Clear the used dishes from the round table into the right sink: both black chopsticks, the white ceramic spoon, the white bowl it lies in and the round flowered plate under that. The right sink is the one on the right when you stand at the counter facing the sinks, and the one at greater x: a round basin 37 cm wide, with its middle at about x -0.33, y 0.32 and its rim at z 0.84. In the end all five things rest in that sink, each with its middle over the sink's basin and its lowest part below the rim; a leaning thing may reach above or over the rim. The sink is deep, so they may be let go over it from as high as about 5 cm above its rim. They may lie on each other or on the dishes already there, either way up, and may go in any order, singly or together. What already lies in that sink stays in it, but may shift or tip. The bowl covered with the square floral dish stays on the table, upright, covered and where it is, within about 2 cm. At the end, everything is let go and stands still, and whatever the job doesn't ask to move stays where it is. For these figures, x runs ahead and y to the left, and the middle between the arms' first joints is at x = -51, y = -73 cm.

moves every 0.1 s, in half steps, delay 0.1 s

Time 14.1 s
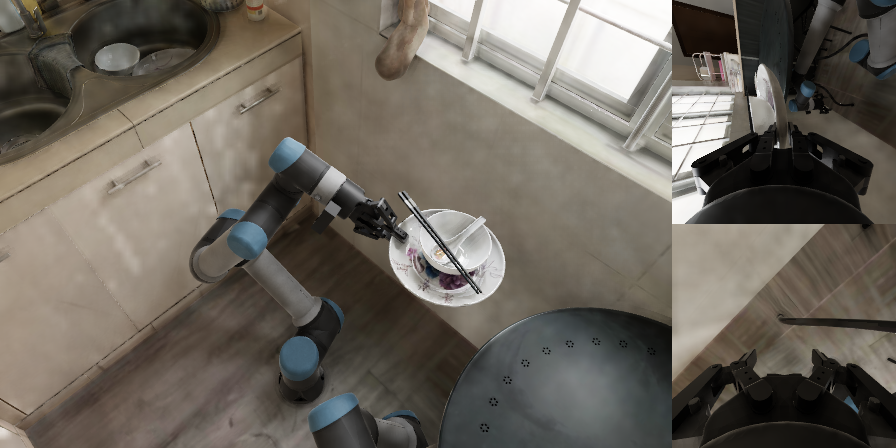C554 R616849360499600501506501400085 L530722396581538455467593519016

L482504504
L493504501
L497504500
hold
hold
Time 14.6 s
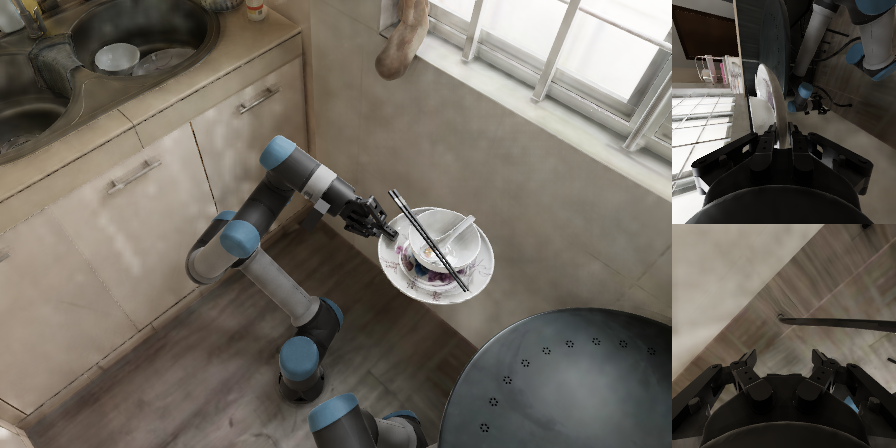C554 R616849360499600501506501400085 L528722397581538454468593519016

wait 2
L501498504500498500500
L501496516500492500500
L498494535500482500500
L496490559500468500500
L490486588500454500500
L482482611499442501500
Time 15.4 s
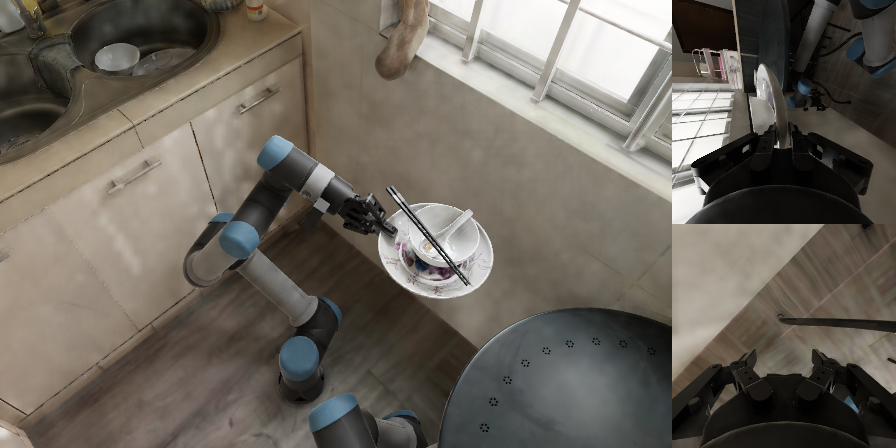C554 R616849360499600501506501400085 L528722401583538460466592517016

L468478634499430501500
L450476650499420501500
L430472664500410500500
L406470671500402500500
L381468673500394500500
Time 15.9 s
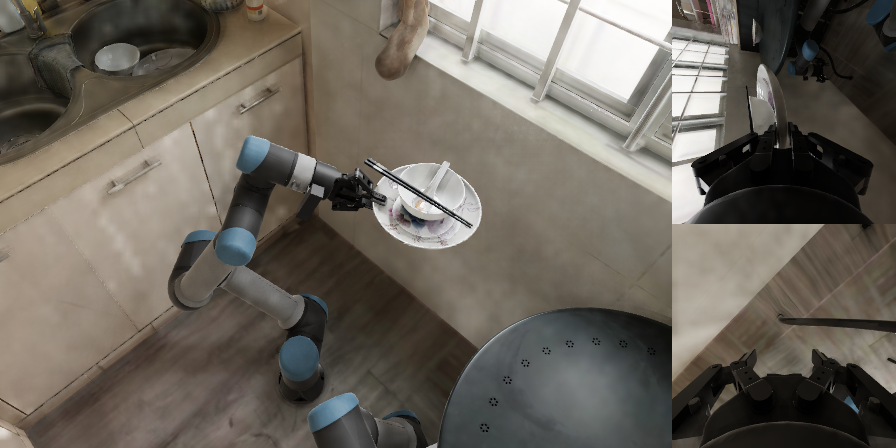C554 R616849360499600501506501400085 L522720421592539492461592504016

L357468668500390500500
L332468657500386500500
L311468641500384500500
L293466619500384500500
L280466595500386500500
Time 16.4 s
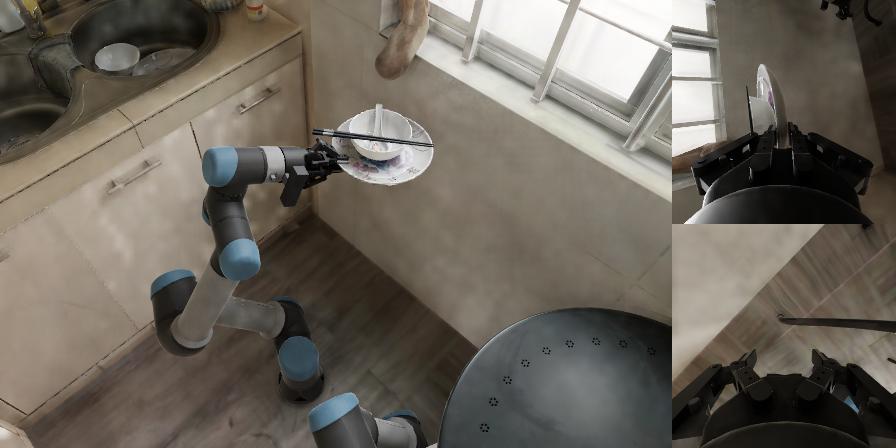C554 R616849360499600501506501400085 L501715445582539543465592482016

L272468569500388500500
L271468542501392499500
L279470518501398499500
L292472497501404499500
L312474481501412499500
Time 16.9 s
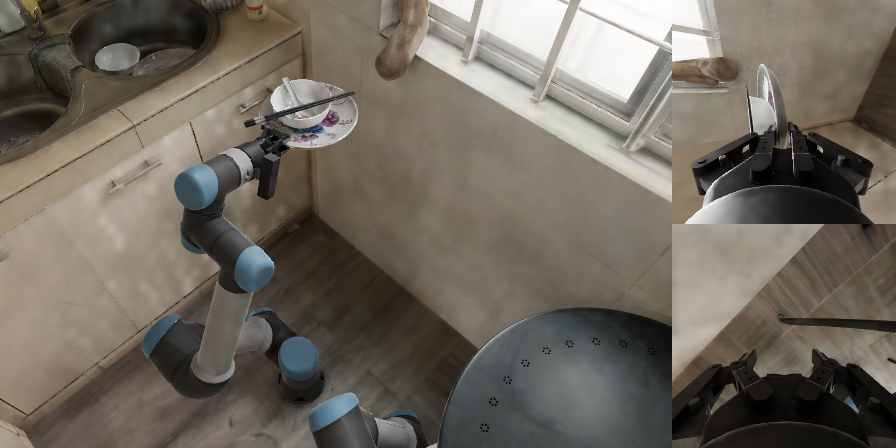C554 R616849360499600501506501400085 L467711455545539580481592467016

L334478471500422500500
L359480466500434500500
L387484467500448500500
L418488473500462500500
L449492482500476500500
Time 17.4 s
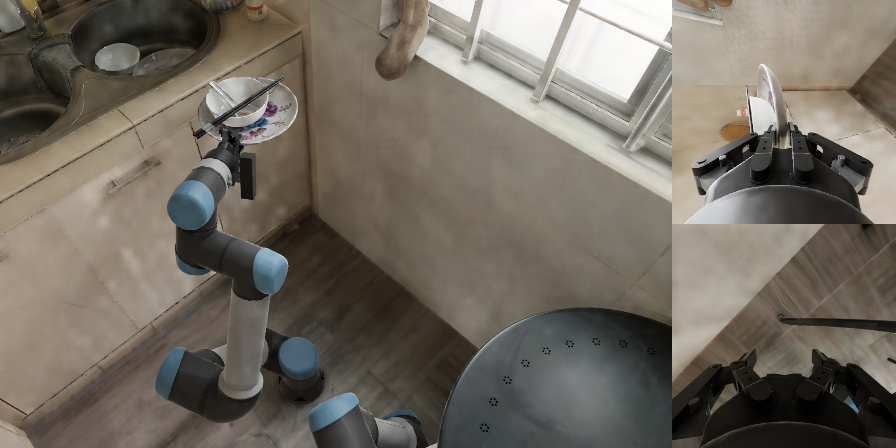C554 R616849360499600501506501400085 L443708451512538592495592462016

L470494490500486500500
L485496495500492500500
L493496498
L496496501
L499496501
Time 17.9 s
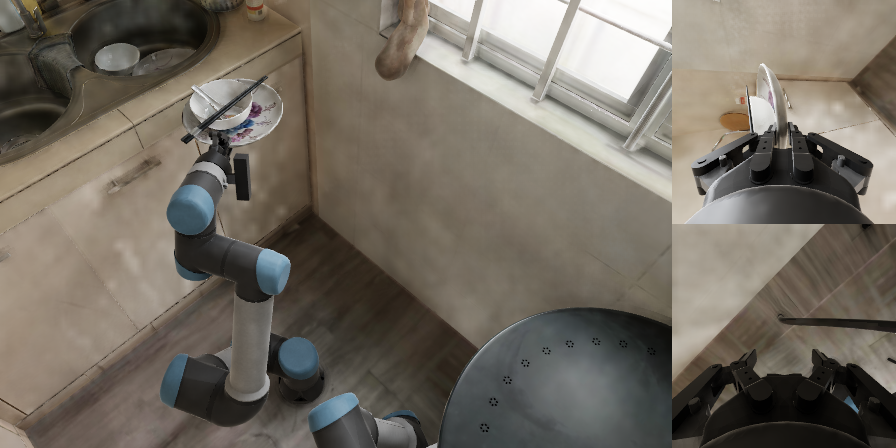C554 R616849360499600501506501400085 L439708449504539592498592461016

L500496503
hold
hold
hold
L501494507501498499500
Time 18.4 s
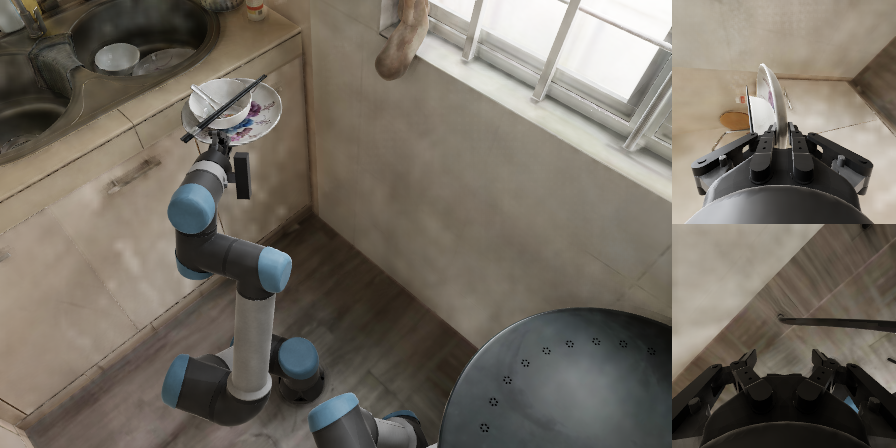C554 R616849360499600501506501400085 L438707450504539592498592461016

L499478531503494500500
L497458569503488500500
L491434617503478500500
L478418668503470500500
L458412716504462501500
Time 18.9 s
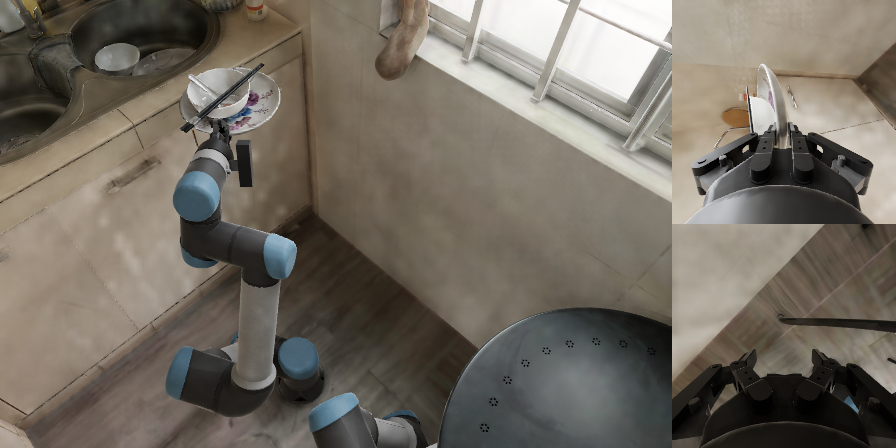C554 R616849360499600501506501400085 L438701459498537593500593463016

L429420757506456500500
L434442708504466501500
L404460729506464500500
L372482739504462501500
L390492689503468500500
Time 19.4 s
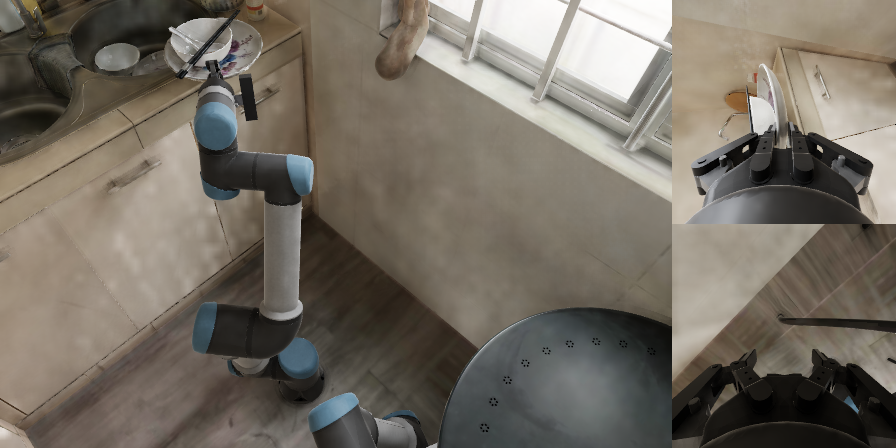C554 R616849360499600501506501400085 L428691494480535591507594466016

L359508702504466501500
L333528702504464501500
L361526656504472501500
L341542655504470501500
L336550638504472501500
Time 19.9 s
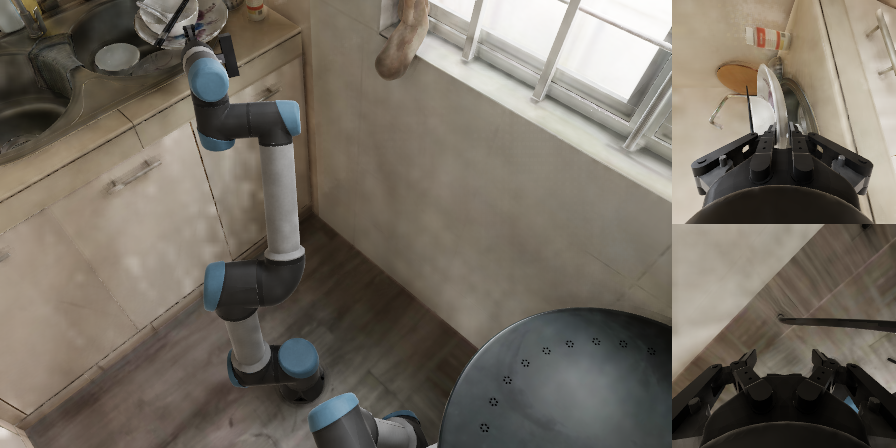C554 R616849360499600501506501400085 L409693521465534588512594469016

L342554621503474500500
L367548595503478500500
L408534560501486501500
L444522534501490501500
L471510516
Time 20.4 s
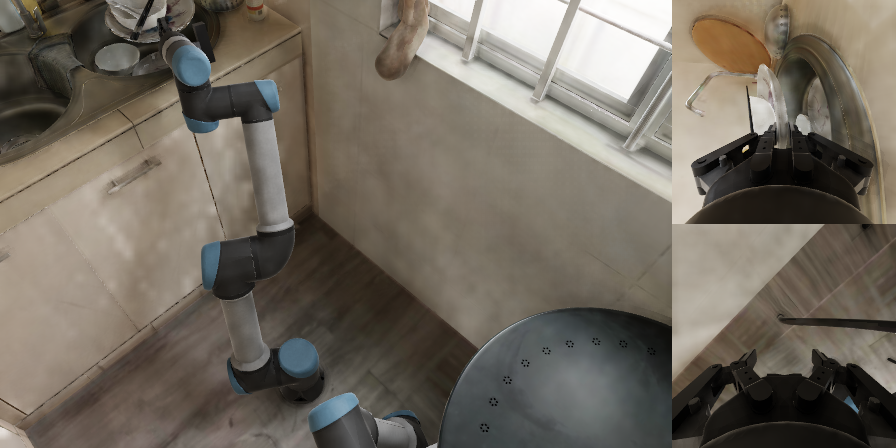C554 R616849360499600501506501400085 L387700538454532583515595472016

L487504507
L496500501
hold
hold
hold
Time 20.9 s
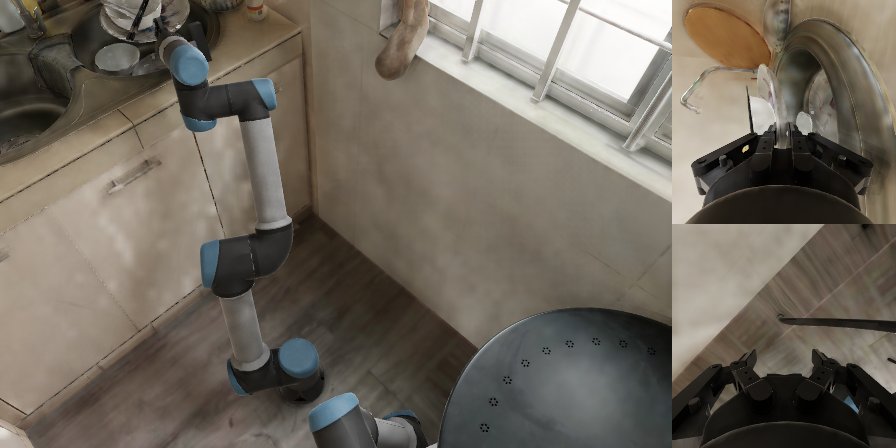C554 R616849360499600501506501400085 L386701539453532582515595472016

hold
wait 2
L504488493503502500540
L507478487506502503540
L510468482510502504540
L512460478513500507540
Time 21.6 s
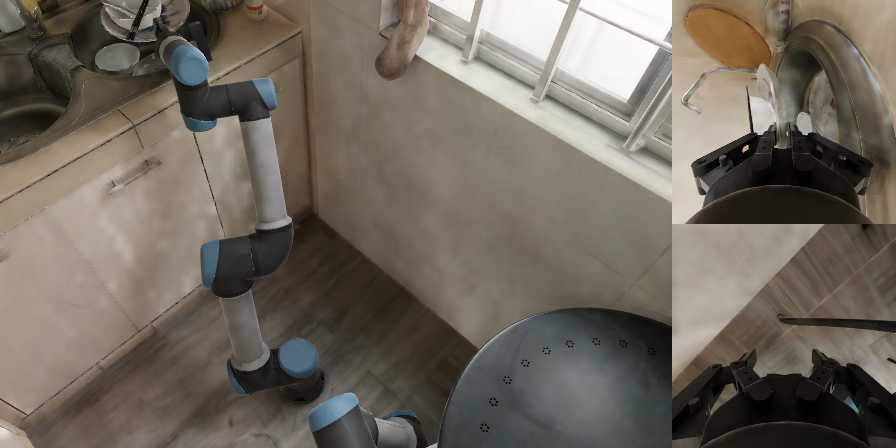C554 R616849360499600501506501400085 L386699539453530583515595473025

L513458476513500507540
L512462478513500507540
L513464479511500506533
L513466479510500507528
L515466478508500506524
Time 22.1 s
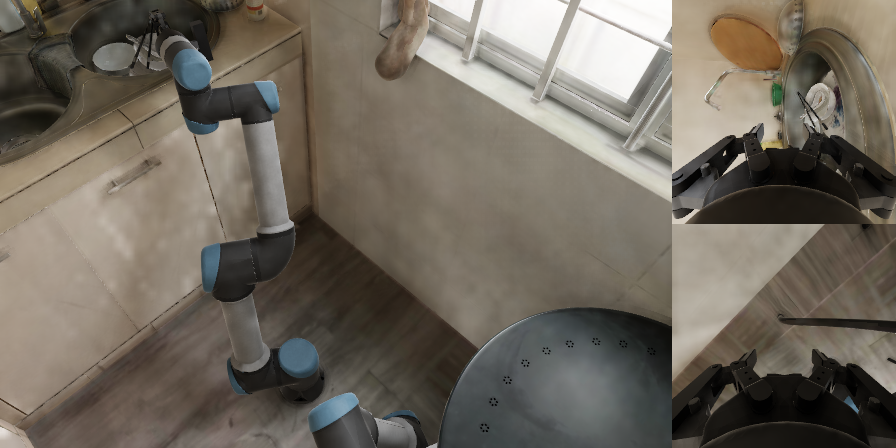C554 R616849360499600501506501400085 L388693535452523585511597480067

L513466476508500506512
L513466476508500506500
L515466475508500506500
L515466475508500506500
L515468478508500506500
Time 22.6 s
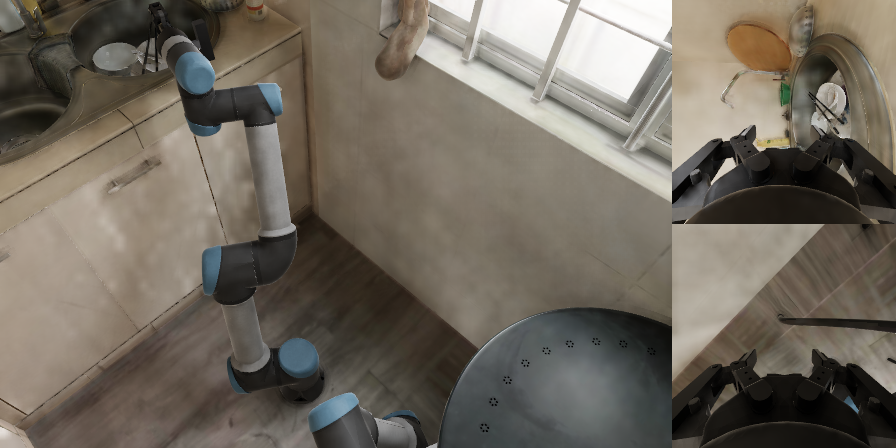C554 R616849360499600501506501400085 L390687531451517586508599485085

L510478485504500504500
L506488492
L503496497
hold
hold
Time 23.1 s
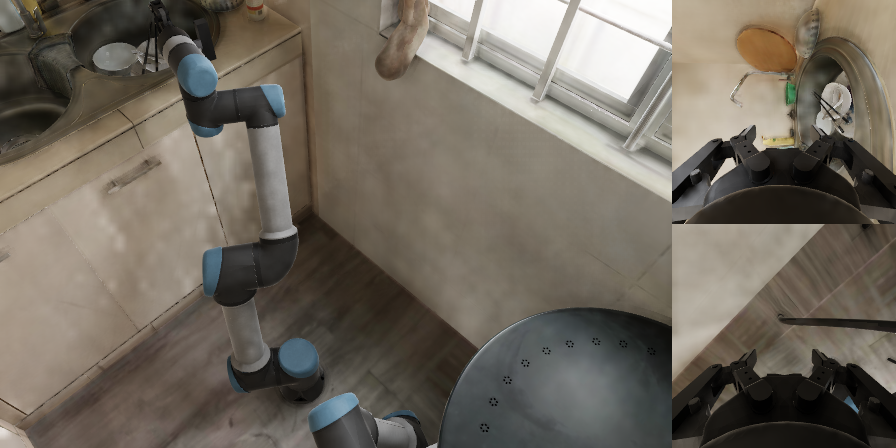C554 R616849360499600501506501400085 L391684529451513586506599488085

hold
L500504503
L500504503
L500504503
hold
hold
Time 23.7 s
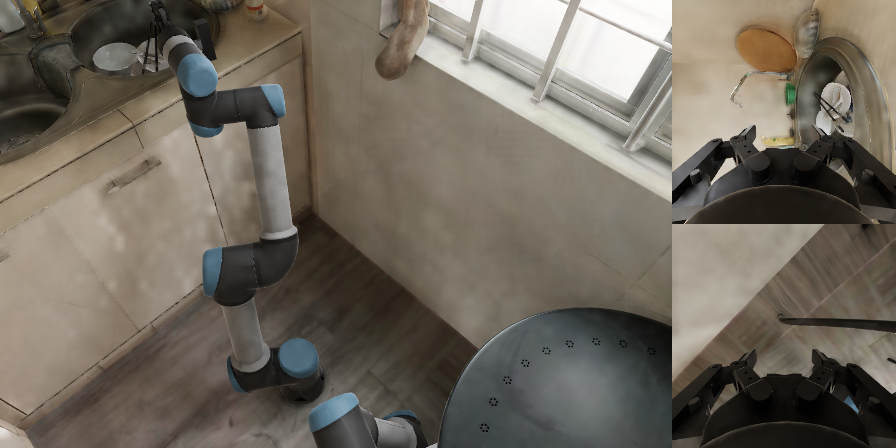C554 R616849360499600501506501400085 L392684528451513586506599488085

hold
hold
hold
hold
hold
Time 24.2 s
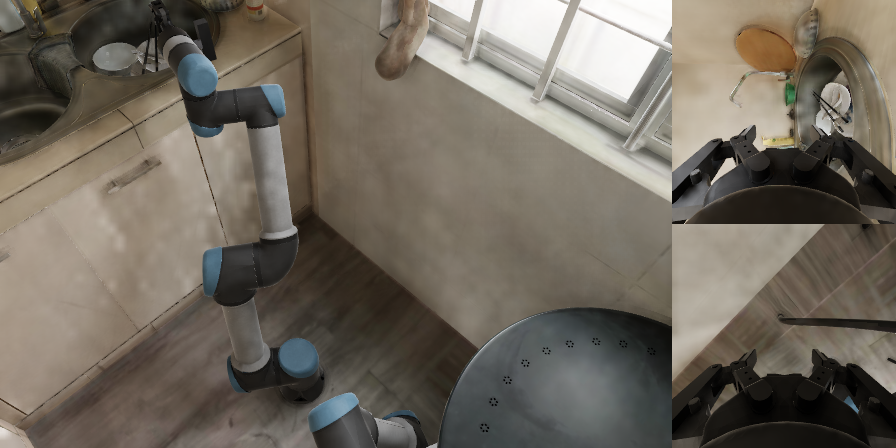C554 R616849360499600501506501400085 L392684529451514586506599488085

hold
hold
hold
hold
hold
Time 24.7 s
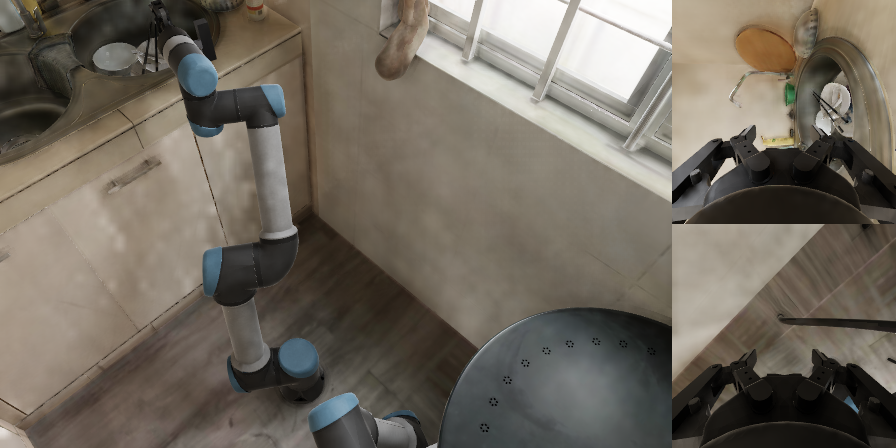C554 R616849360499600501506501400085 L392684529451514586506599488085

done
